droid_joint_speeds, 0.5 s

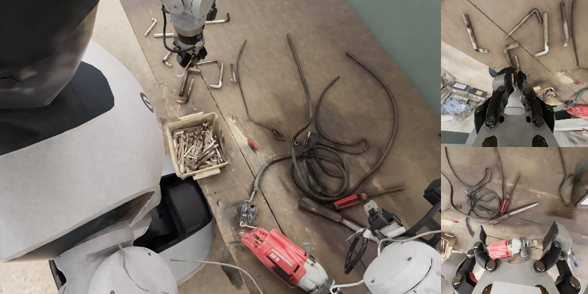R joints -46 -18 72 -114 -15 15 80, 460 -348 220, 55 14 -82, 26 -97 1, 120. L joints -60 -58 72 -128 -118 41 3, 282 246 97, -3 6 -100, 63 -77 -7, 6. Camera 145 -233 775, 14 30 -94, 91 -42 0

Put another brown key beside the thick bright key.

[0.00, 0.00, 0.00, 0.00, 0.00, 0.00, 0.00, 0.00, -0.15, 0.10, 0.39, 0.14, 0.42, -0.08, -0.39, 1.00]
